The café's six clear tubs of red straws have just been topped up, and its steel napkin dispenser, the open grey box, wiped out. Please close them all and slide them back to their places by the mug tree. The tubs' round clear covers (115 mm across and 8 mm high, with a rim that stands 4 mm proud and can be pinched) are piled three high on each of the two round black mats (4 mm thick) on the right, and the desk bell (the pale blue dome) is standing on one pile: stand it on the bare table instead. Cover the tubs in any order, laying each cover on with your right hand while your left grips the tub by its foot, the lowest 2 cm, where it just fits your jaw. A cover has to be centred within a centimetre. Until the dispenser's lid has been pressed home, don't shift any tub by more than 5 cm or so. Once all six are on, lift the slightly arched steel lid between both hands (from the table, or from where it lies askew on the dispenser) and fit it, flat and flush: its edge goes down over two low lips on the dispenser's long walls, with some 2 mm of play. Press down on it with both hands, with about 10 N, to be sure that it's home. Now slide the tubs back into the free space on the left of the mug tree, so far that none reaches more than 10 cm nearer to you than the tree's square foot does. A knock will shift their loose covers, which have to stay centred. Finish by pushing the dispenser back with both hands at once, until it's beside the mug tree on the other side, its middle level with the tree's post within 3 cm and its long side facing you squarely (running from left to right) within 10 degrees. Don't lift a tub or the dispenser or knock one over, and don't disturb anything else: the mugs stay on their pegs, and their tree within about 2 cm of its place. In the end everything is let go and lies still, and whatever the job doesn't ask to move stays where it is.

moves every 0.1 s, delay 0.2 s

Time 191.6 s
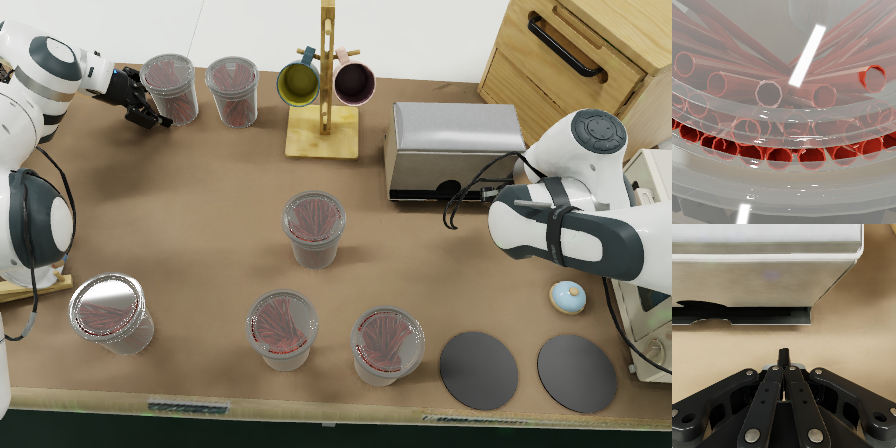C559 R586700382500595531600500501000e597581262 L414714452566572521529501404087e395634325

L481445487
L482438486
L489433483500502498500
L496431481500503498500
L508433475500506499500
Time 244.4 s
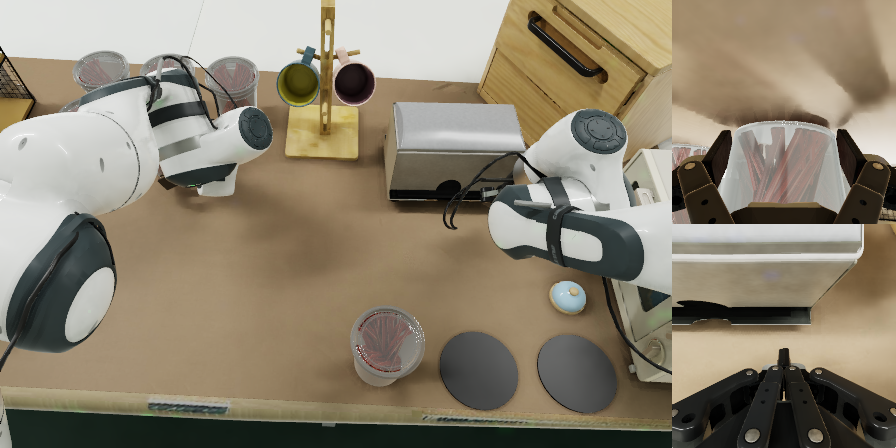C559 R586700382500595531600500501000e597581262 L422714415441573535449500414083e428601298

L496500505
hold
L500499497
L501499496
L501499496
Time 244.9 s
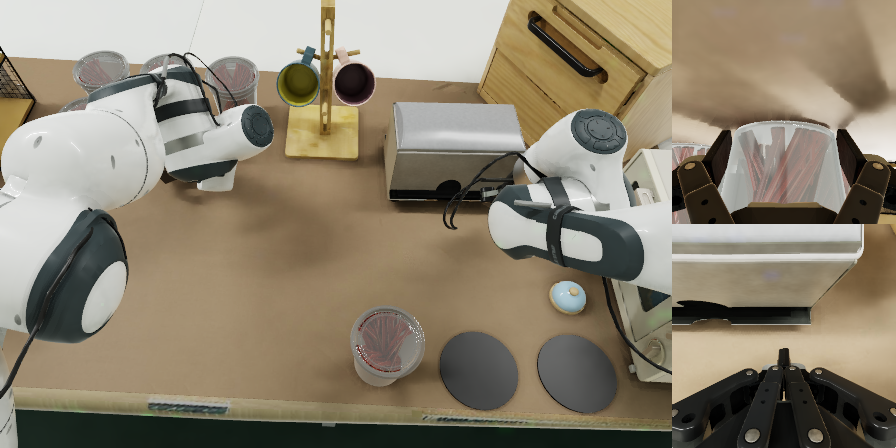C559 R586700382500595531600500501000e597581262 L420714419439570536448499414083e429604301

L502499496
L502499496
L502499497
L502499497
L501500497
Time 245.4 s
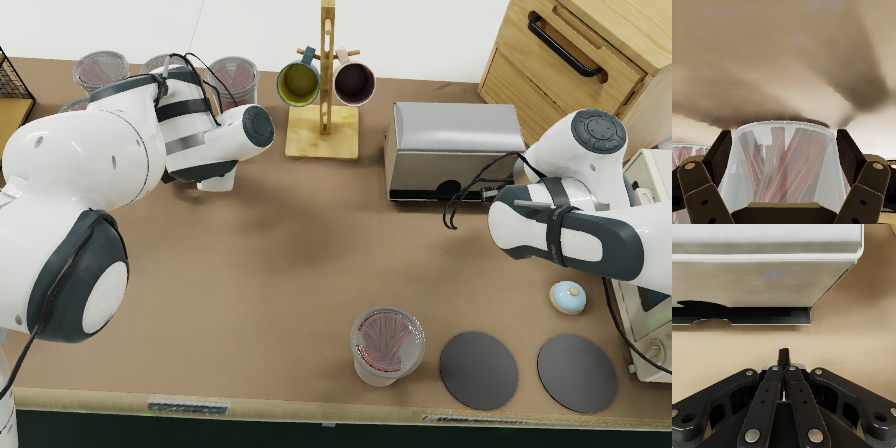C559 R586700382500595531600500501000e597581262 L420714418438570536449498414083e429604301

L500500497
L500500497
L500500497
L500499497500500499514
L500499497500500499505
L500499497500500499505
L500499498
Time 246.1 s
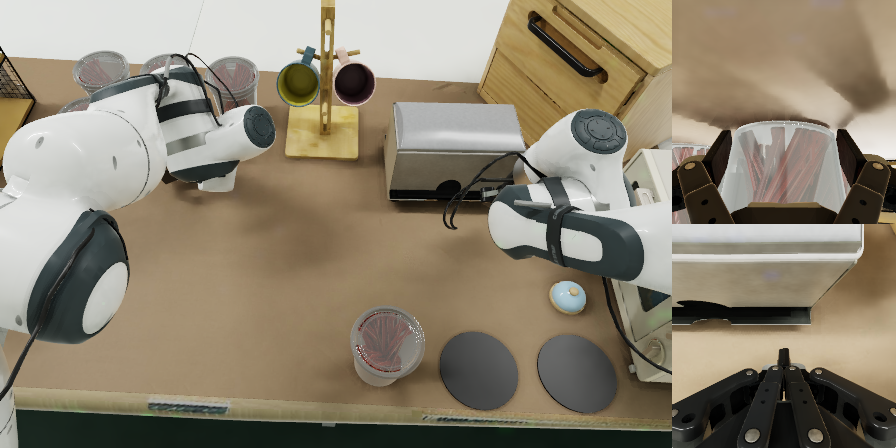C559 R586700382500595531600500501000e597581262 L420714418438570536448498414084e429604300

L502497498
L503496499
L506493497
L509490496
L512484494
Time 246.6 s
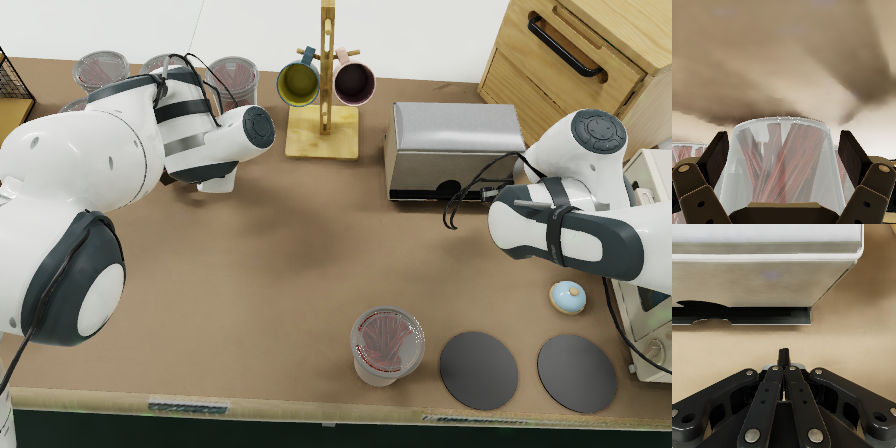C559 R586700382500595531600500501000e597581262 L421713417439570536448498414087e429603299

L515478491
L517470489
L518464488
L517455487
L517449487
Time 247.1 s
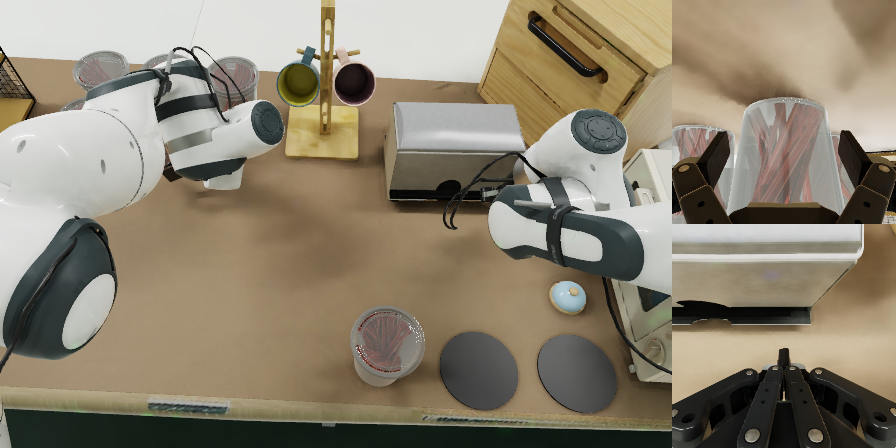C559 R586700382500595531600500501000e597581262 L426706415439570537448499415087e428600296

L517447485498497498500
L518447484498496498500
L520454483497494496500
L522460483496492495500
L524473481496488493500
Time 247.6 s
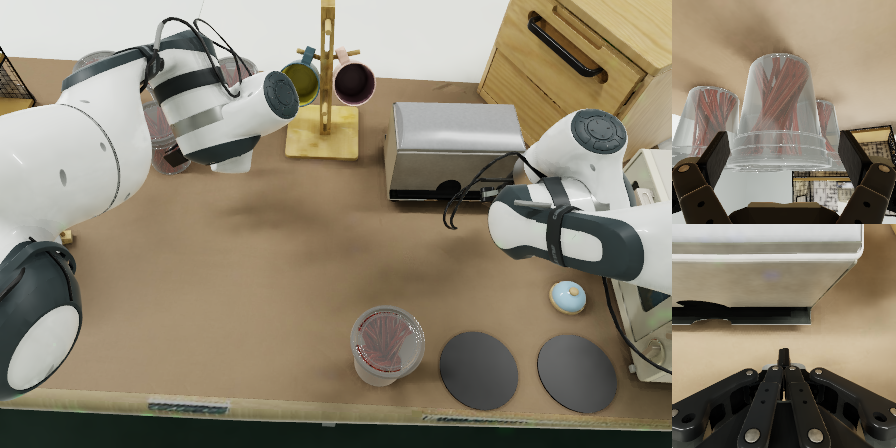C559 R586700382500595531600500501000e597581262 L432687409438571535450500413087e426594287

L526482480496486491500
L528491479496484490500
L529496479496482489500
L530498478497480489500
L531498478498479489500
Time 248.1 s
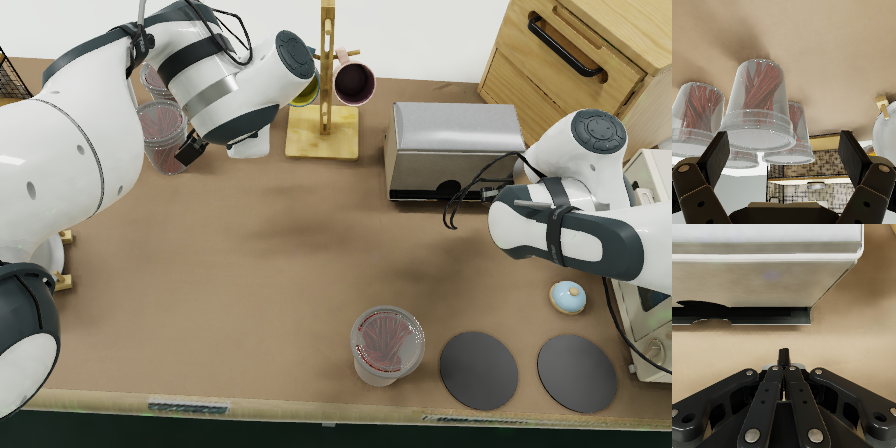C559 R586700382500595531600500501000e597581262 L440678398442578522464499407087e425591283

L532498479499479488500
L532498479499479488500
L531498479500479488500
L531497478501479488500
L531496477502478488500
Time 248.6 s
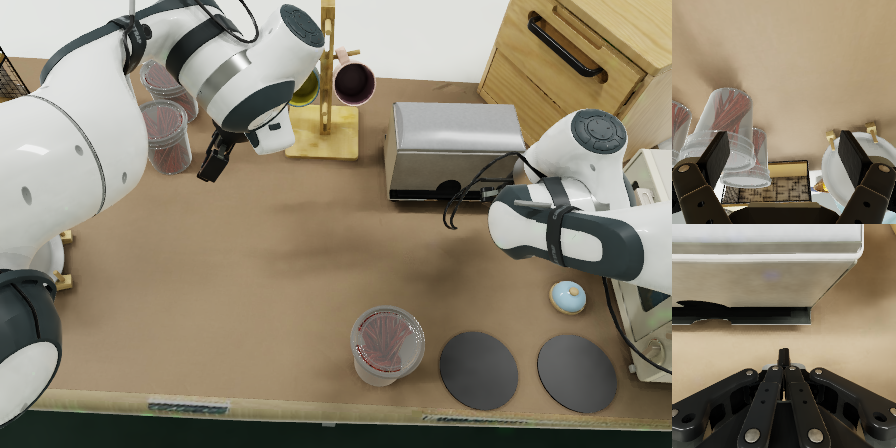C559 R586700382500595531600500501000e597581262 L449677388449586507484498401087e426591282

L531496476502478488500
L531496475502478488500
L530497474503479488500
L529498472503479488500
L529498472504479488500
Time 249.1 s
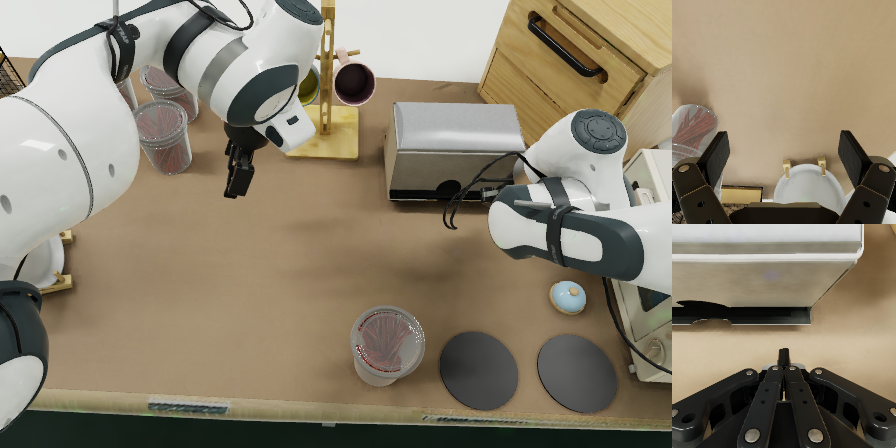C559 R586700382500595531600500501000e597581262 L461676376464593495511499401087e425590279

L529498473505478488500
L530499474507478488500
L531500475508478488500
L531500475509478487500
L531500475509478487500
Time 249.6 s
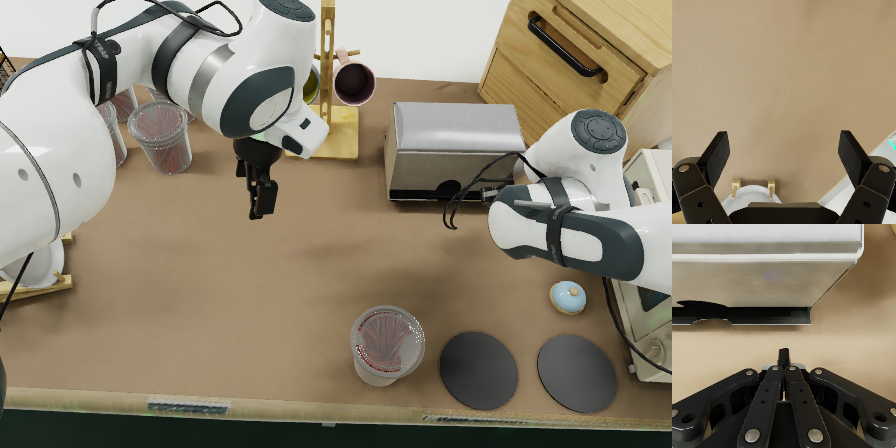C559 R586700382500595531600500501000e597581262 L471675364478597490535498406087e421587273

L530499475509478487500
L529499476510478488500
L530500476510478488500
L530501476510478488500
L531501475511478488500
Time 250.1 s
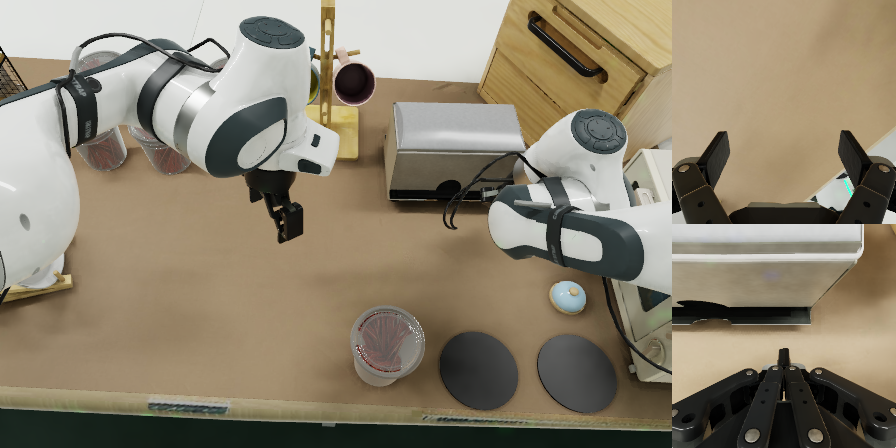C559 R586700382500595531600500501000e597581262 L481674352493600495556500417087e415583263

L530501476511478489500
L530501476511478489500
L530501476512478489500
L530501477512477490500
L529501478513478491500
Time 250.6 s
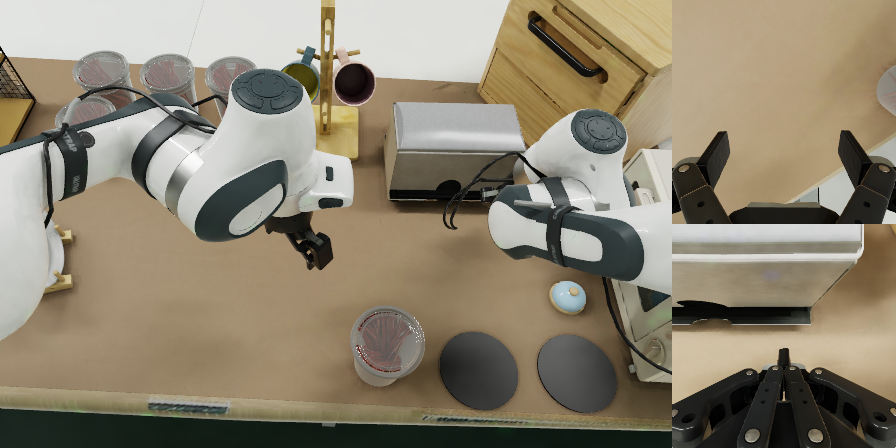C559 R586700382500595531600500501000e597581262 L490675342503600505572501431087e409582253

L529500480513478492500
L529499480514478492500
L530498481514478492500
L530498481514478492500
L531498481514479493500
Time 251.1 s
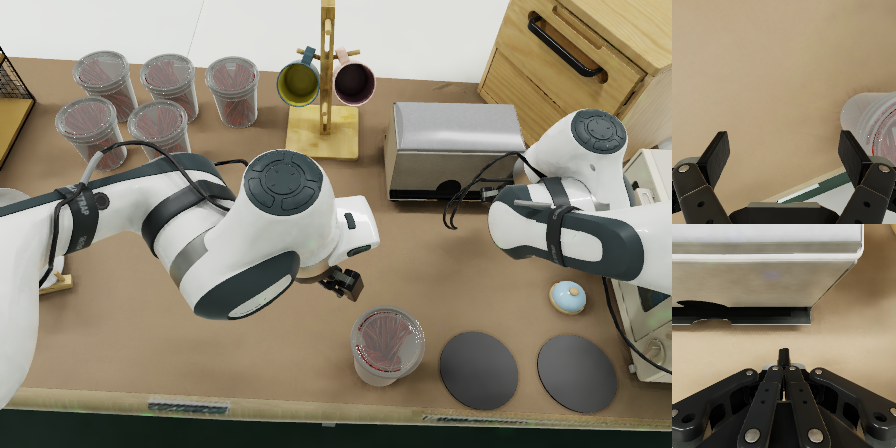C559 R586700382500595531600500501000e597581262 L500677330508598519587502452087e405582245

L531498483514479493500
L532497484515479493500
L532497484515479493500
L534497484514479494500
L534498483513479495500
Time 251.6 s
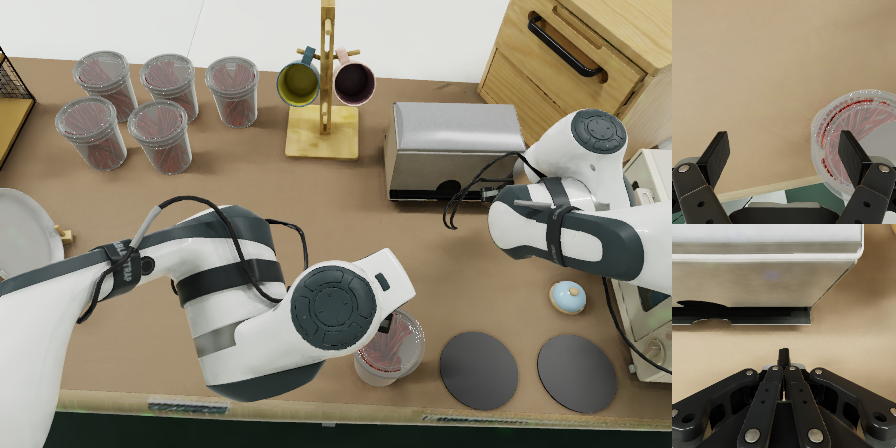C559 R586700382500595531600500501000e597581262 L509678319505593537597505475087e406582239

L535498483512479496500e530501511
L539497483512478496500
L542497482511478497500
L544497482510479497500
L545498483508481497500
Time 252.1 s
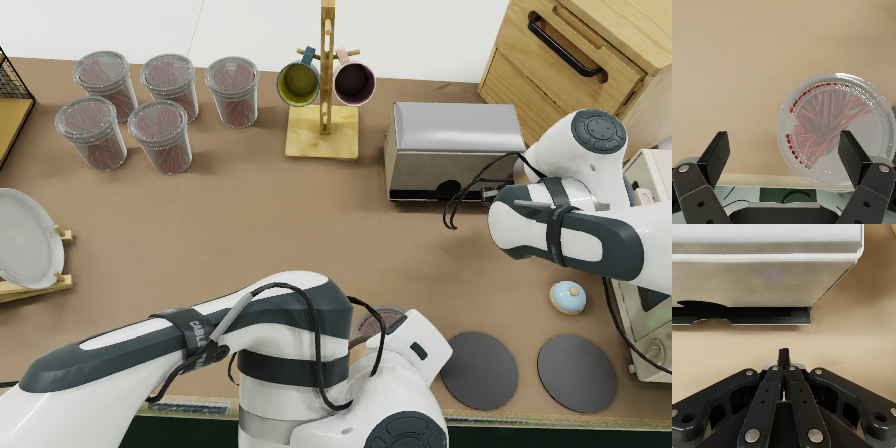C559 R586700382500595531600500501000e597581262 L516679307495583556600505502087e412583237

L541500489505484496500
L538502493503486496500
L534503495501487496500
L532503494501488497500
L529503493500490497500
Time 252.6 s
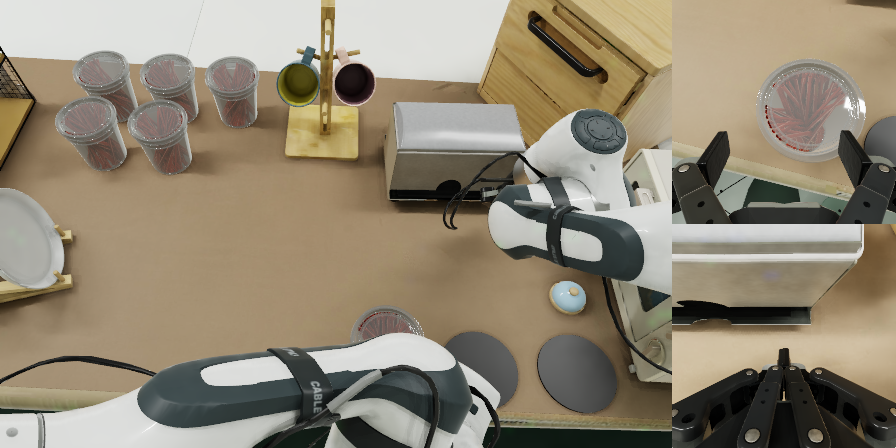C559 R586700382500595531600500501000e597581262 L524678300483573566598504521087e423584247

L528503493500492497500
L526503494500493497500
L524502495500493497500
L523502496500493497500
L522502497500493497500
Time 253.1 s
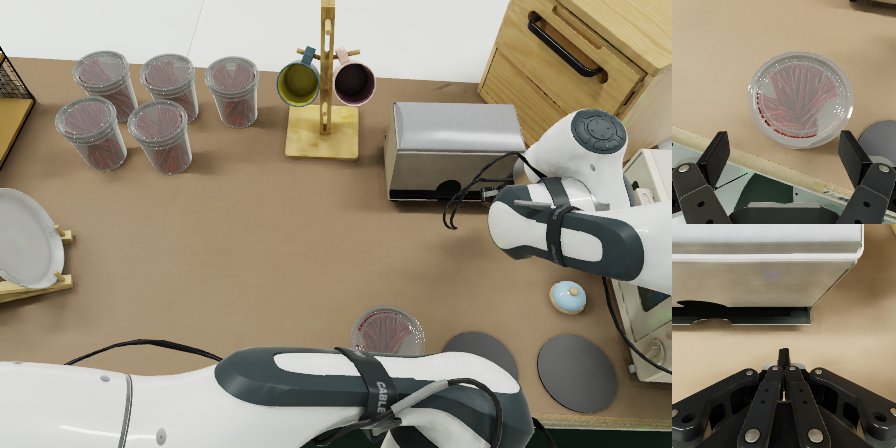C559 R586700382500595531600500501000e597581262 L528679297477571567596503529087e431586256

L521502498500494497500
L519503500499495497500
L517503502499496497500
L516503503498497497500
L515502504498497497500
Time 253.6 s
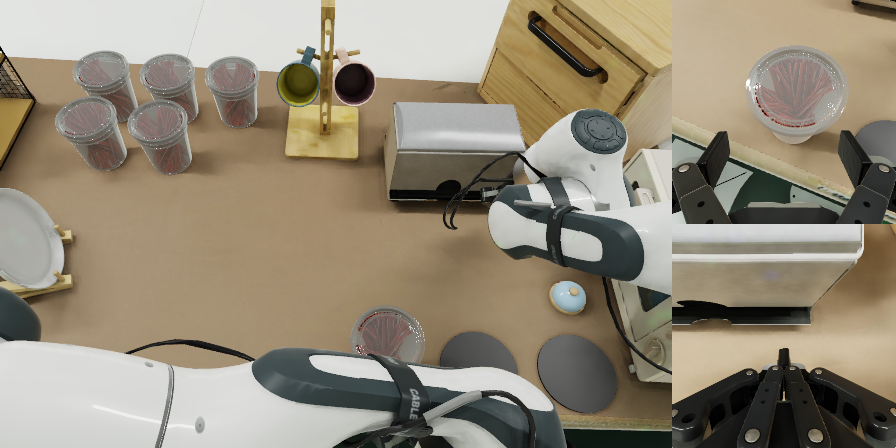C559 R586700382500595531600500501000e597581262 L530679294474569567594503533087e436588260

L514501504499497497500
L512501503499497497500
L509502502
L505502501
hold
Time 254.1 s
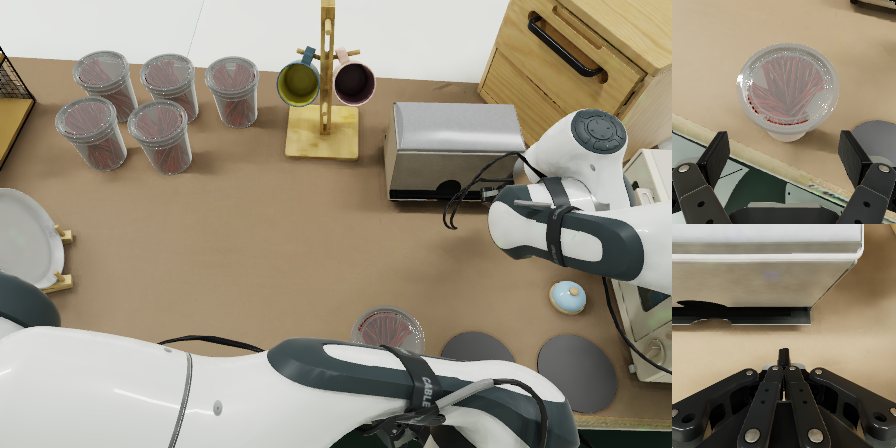C559 R586700382500595531600500501000e597581262 L533679295474570566593501536087e438590262

hold
L499498500
L498497500
L498498500
L498498500
L498498501
L498498501
L498498501
L498498501
L498499500
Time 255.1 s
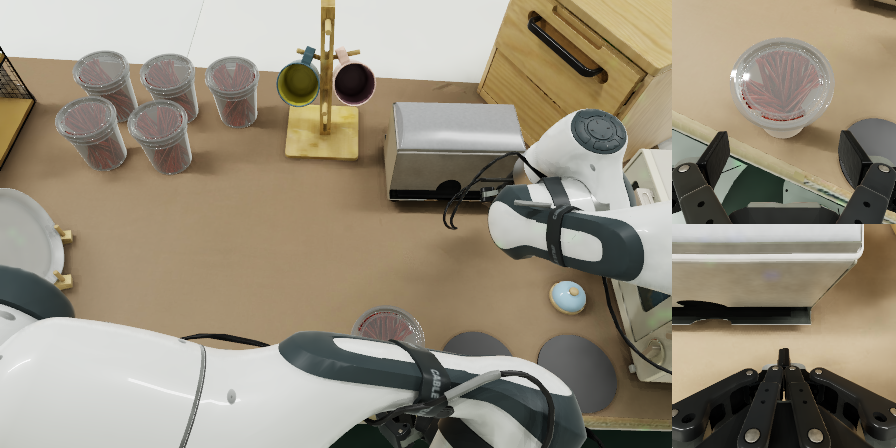C559 R586700382500595531600500501000e597581262 L534680295474571565593501536087e439591264

L498500500
L498501500
L498501500
L498501500
hold
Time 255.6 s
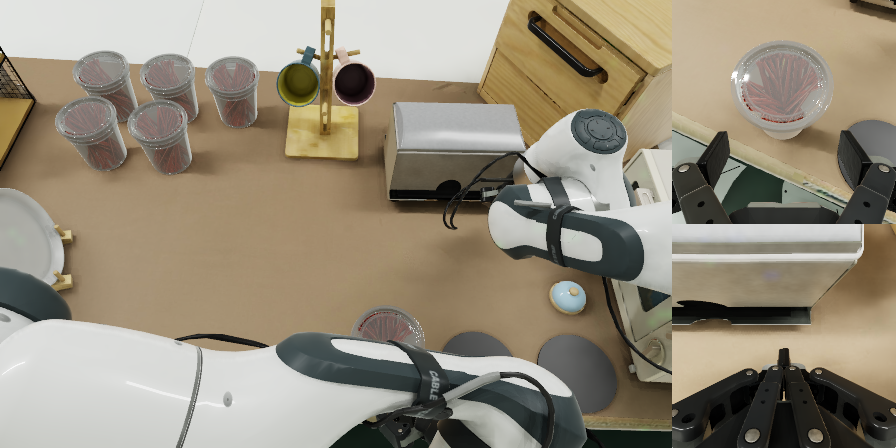C559 R586700382500595531600500501000e597581262 L534679295474571566593500536087e439590263

hold
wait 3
L500505501
L500509501
L499518503
L500526505
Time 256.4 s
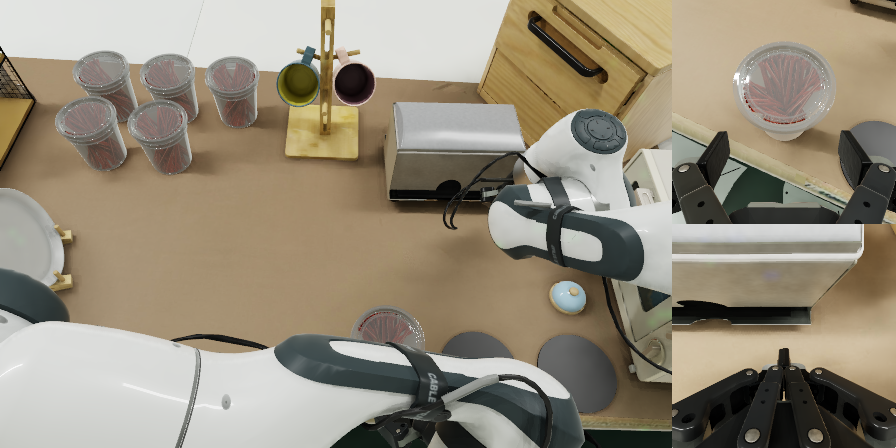C559 R586700382500595531600500501000e597581262 L533679295474570566593501536087e439590263

L501538507
L502547510
L502554511
L504545508
L504543507
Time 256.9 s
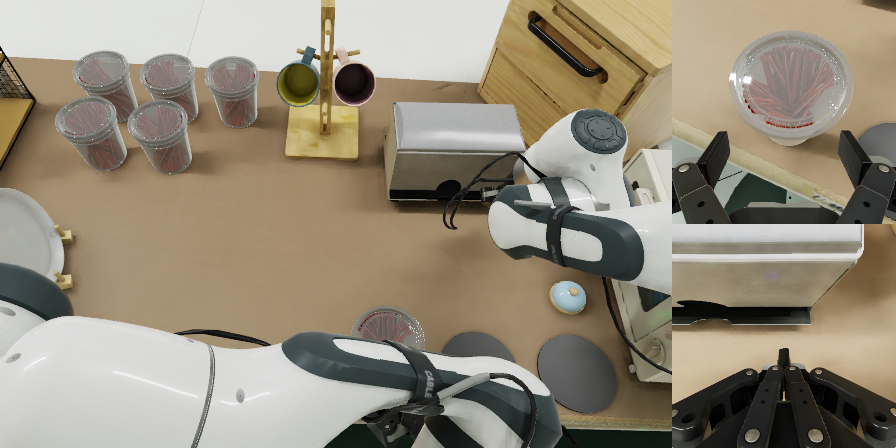C559 R586700382500595531600500501000e597581262 L531688298473570566593502536087e440591265

L505540507
L505539508
L504538510
L503535511
L502531512
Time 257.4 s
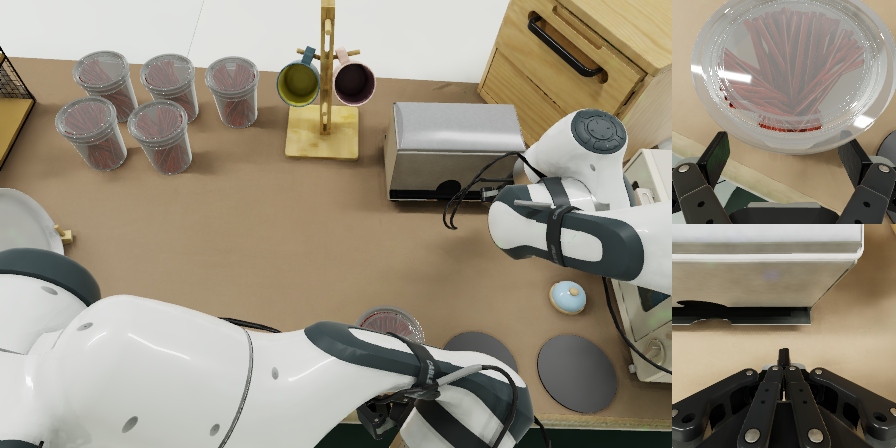C559 R586700382500595531600500501000e597581262 L529702302472570566593502537087e444594270

L502527512
L501525513
L502521511
L502519509
L504515505
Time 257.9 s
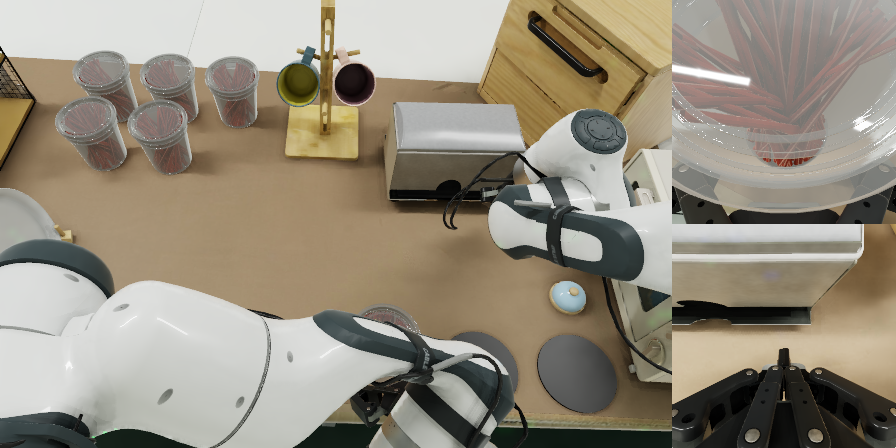C559 R586700382500595531600500501000e597581262 L527710308472569566593503536087e445596273

L505513502499501497500
L506510501499501497500
L505509501
L505509502
L504508503
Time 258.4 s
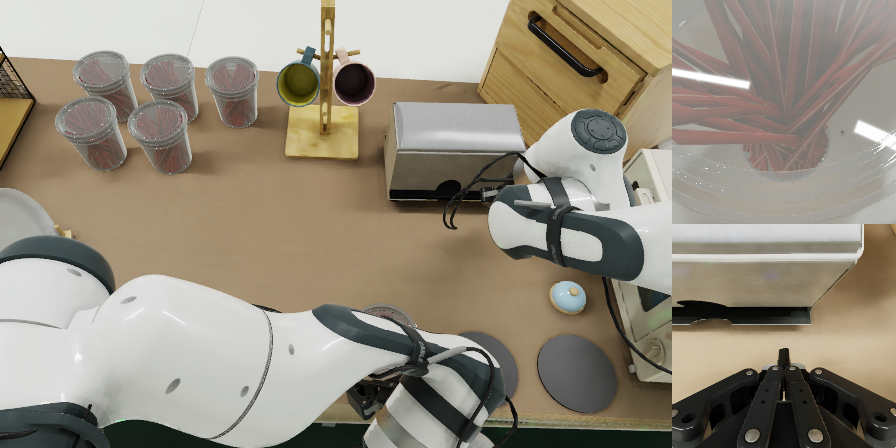C559 R586700382500595531600500501000e597581262 L526712310472569566593503536087e446597274

L504508504
L504508504
L504507503
L505507501
L505507500
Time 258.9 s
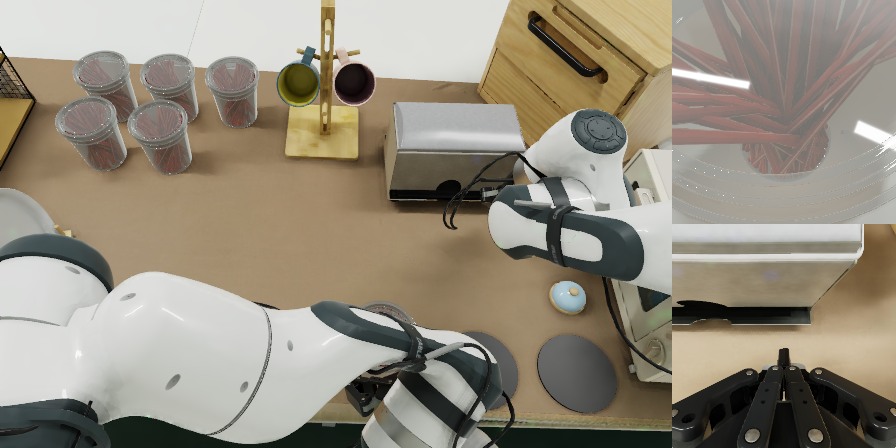C559 R586700382500595531600500501000e597581262 L526713312472570566593502536087e445597275

L505507500
L505506500499501498460
L504505500499500498460
L504504499499500499460
L503505499499500499460
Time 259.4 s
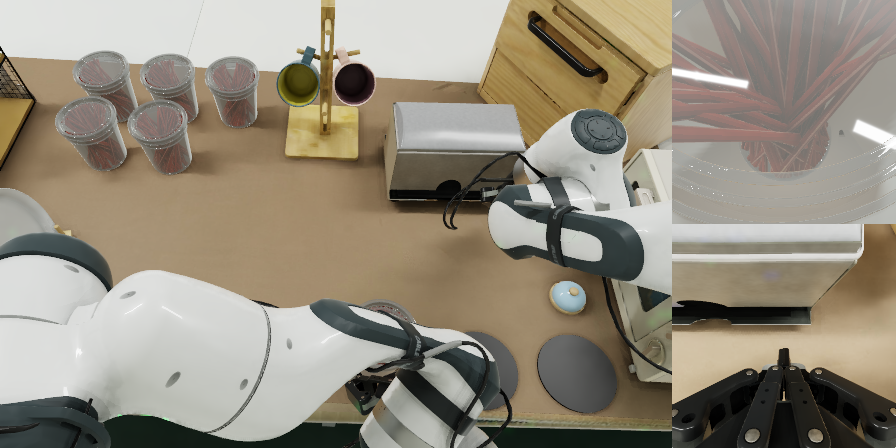C559 R586700382500595531600500501000e597581262 L526713312473570566593502536085e445597275

L501503500499500499460
L500501502499500499460
L496501506
L493500510
L488500515
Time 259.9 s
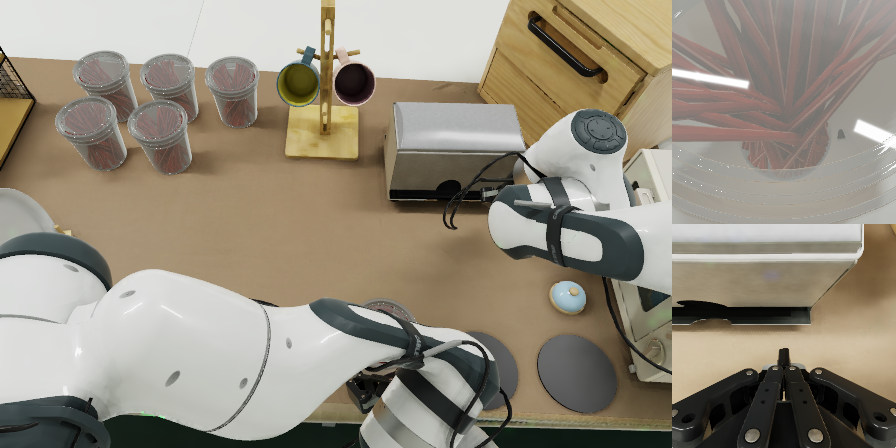C559 R586700382500595531600500501000e597581262 L526713313474570566593501536085e445597275

L484500518
L476499525
L471499531
L466499537
L472499529
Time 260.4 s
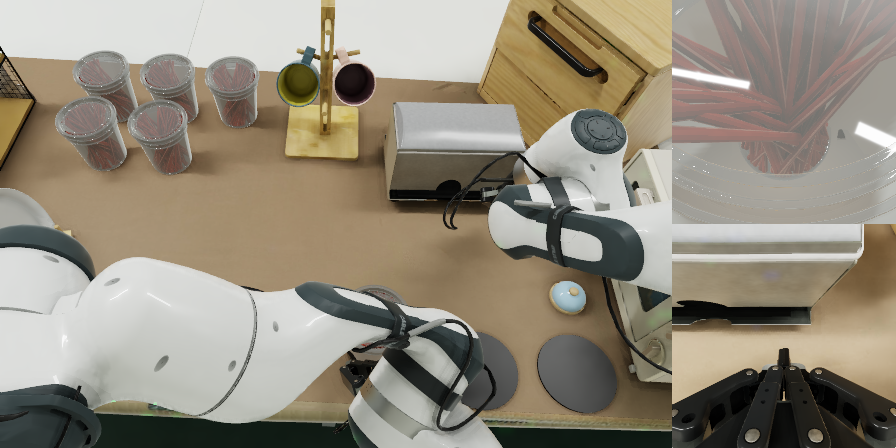C559 R586700382500595531600500501000e597581262 L523713319475571566593499537084e442595276

L472498528
L471498529
L469498533
L473498527
L472498529
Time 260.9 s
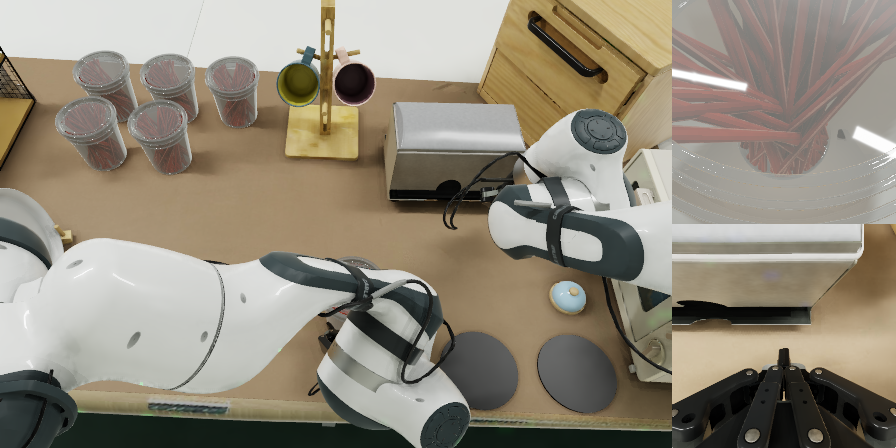C559 R586700382500595531600500501000e597581262 L514713332475571566593499537084e437593276

L471497530
L469497534
L474497528
L473497529
L473497530
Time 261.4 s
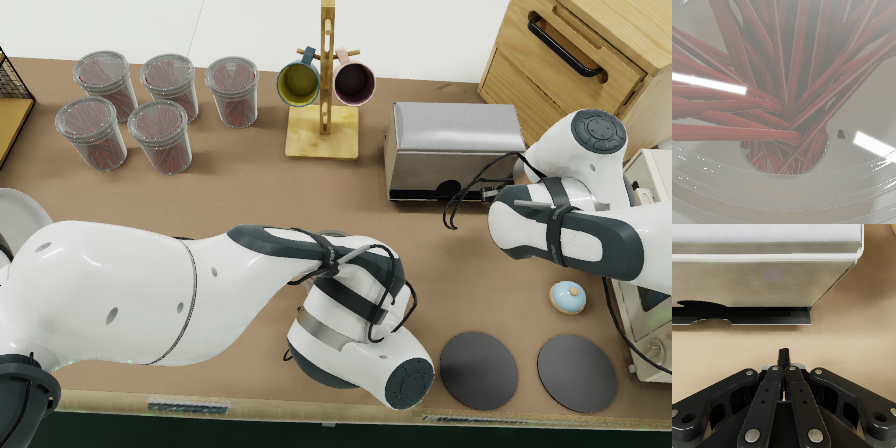C559 R586700382500595531600500501000e597581262 L505713345475571566593499537084e432591277

L470497533
L475497527
L474497529
L473497530
L471497534
